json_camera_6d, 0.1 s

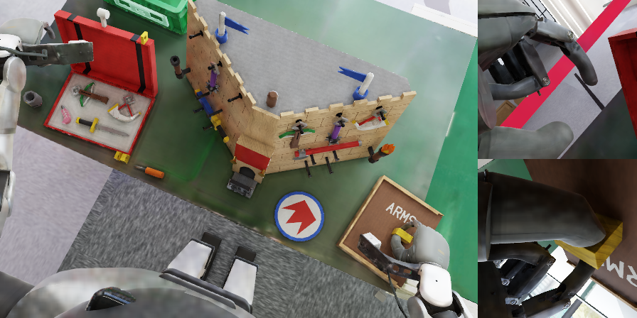R 405 188 912, 1 24 97, 58 -79 19, 17, tips 97 102 120, 79 144 118, 44 105 59, 26 112 67, 5 111 69. L -457 -269 884, -16 20 97, 5 98 -20, 43, tips 47 -95 137, 37 -169 131, 12 -108 69, -7 -113 76, -29 -111 74. Camera 974, 0 -24 -97
{"right": {"position": [0.405, 0.188, 0.912], "rotation": [-0.816, -0.559, 0.144, 0.577, -0.794, 0.190], "gripper": 0.017, "thumb": [0.097, 0.102, 0.120], "index": [0.079, 0.144, 0.118], "middle": [0.044, 0.105, 0.059], "ring": [0.026, 0.112, 0.067], "little": [0.005, 0.111, 0.069]}, "left": {"position": [-0.457, -0.269, 0.884], "rotation": [0.986, -0.017, 0.166, 0.050, 0.979, -0.198], "gripper": 0.043, "thumb": [0.047, -0.095, 0.137], "index": [0.037, -0.169, 0.131], "middle": [0.012, -0.108, 0.069], "ring": [-0.007, -0.113, 0.076], "little": [-0.029, -0.111, 0.074]}}

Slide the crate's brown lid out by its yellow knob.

{"right": {"position": [0.411, 0.195, 0.912], "rotation": [-0.815, -0.562, 0.142, 0.580, -0.791, 0.195], "gripper": 0.000, "thumb": [0.097, 0.102, 0.120], "index": [0.079, 0.144, 0.118], "middle": [0.044, 0.105, 0.059], "ring": [0.026, 0.112, 0.067], "little": [0.005, 0.111, 0.069]}, "left": {"position": [-0.494, -0.235, 0.916], "rotation": [0.969, -0.065, 0.237, 0.118, 0.969, -0.219], "gripper": 0.050, "thumb": [0.047, -0.094, 0.137], "index": [0.037, -0.171, 0.131], "middle": [0.012, -0.108, 0.069], "ring": [-0.007, -0.113, 0.076], "little": [-0.029, -0.111, 0.074]}}
